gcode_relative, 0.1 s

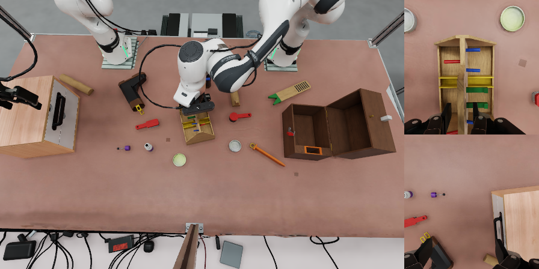R 577 -540 424, -2 -4 -100, 2 -100 4, 88. L 457 -6 196, 0 -1 -100, 25 -97 1, 33. Camera 836 32 936, -32 -1 -95, -2 100 0

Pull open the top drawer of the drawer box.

T1 G91 G1 X-4.6 Y-1.7 Z-7.5 A-1.4 B-0.3 C0.2 S88.8
T2 G91 G1 X0.1 Y-0.4 Z6.9 A0.0 B0.0 C0.0 S33.0
